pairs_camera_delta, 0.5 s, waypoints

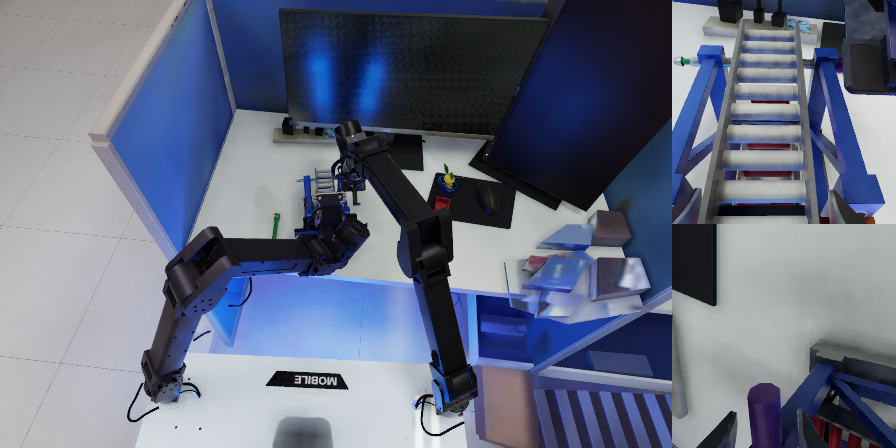R 37 -127 1072, -7 7 100, 6 100 -6, 28. L -18 -25 1004, -10 -54 84, 100 -6 7, 57. Camera 946, 3 -56 -83

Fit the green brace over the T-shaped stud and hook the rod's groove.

R: position x=+34 y=+46 z=-57 rotation rx=+1.3 ry=+2.0 rz=-6.9 grip=+1 | L: position x=-21 y=+5 z=-50 rotation rx=-9.7 ry=+1.8 rz=+5.7 grip=+1
